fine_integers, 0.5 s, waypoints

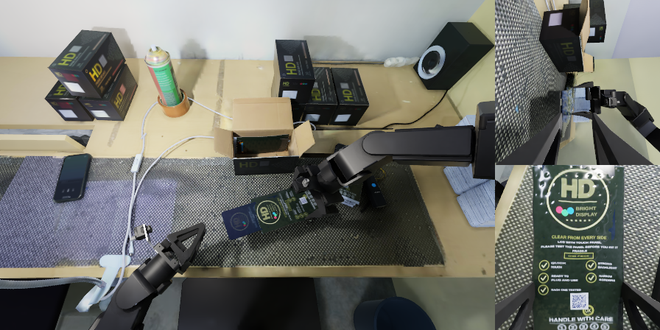R 412 -132 73, -16 47 -87, 95 31 -1, 89. L 333 121 111, 74 -67 -8, 2 -10 99, 32. Base. Camera 218 26 624, 48 -3 -88, -3 -100 2
41231,-13228,7271,-15847,-21673,-4076,8858,33300,12102,11146,15729,6429,6720,3177,0,0,0

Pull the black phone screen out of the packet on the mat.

41379,-13267,9239,-15884,-21550,-4241,7843,33315,12100,11163,15723,6417,6725,3352,0,0,-4
